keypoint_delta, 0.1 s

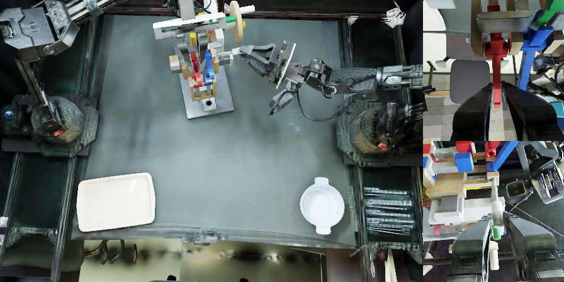R 72 686 411, -94 0 33, 1 -100 1, 12. L -39 652 349, 13 73 -67, 98 1 19, 8. Camera 972, -1 96 27, 100 1 0

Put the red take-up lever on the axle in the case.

R500500500500488500500512500 L499500504491500498508500502
